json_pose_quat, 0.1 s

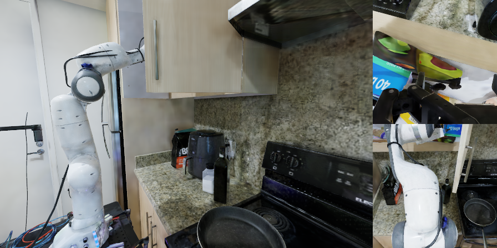R 577 -97 705, 60 -26 -75, 10 96 -26, 88. Camera -45 -742 539, 62 78 -13, 78 -62 -1
{"arm": {"position": [0.577, -0.097, 0.705], "rotation": [0.323, 0.004, 0.936, -0.140], "gripper": 0.088}}

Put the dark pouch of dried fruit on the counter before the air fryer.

{"arm": {"position": [0.567, -0.128, 0.689], "rotation": [0.296, -0.080, 0.922, -0.236]}}
